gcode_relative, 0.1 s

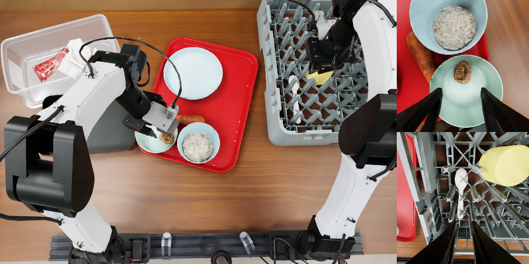R 432 -284 160, -2 0 -100, -1 -100 0, 22. L 307 133 87, -20 -32 -92, -88 47 3, 52. Camera 66 30 789, 30 -1 -95, -2 -100 0

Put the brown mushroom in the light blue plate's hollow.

T1 G91 G1 X0.0 Y0.0 Z0.0 A0.0 B0.0 C0.0 S22.2
T2 G91 G1 X-1.8 Y-2.3 Z-0.5 A0.0 B0.4 C-0.3 S51.7
